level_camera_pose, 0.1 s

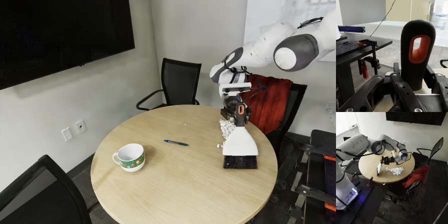R 264 444 659, -7 5 -100, -100 0 7, 40. Camera 640, -5 49 87, 100 10 0
R566611415493505400400500507040

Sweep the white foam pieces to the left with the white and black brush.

R565618421494532405400500507000
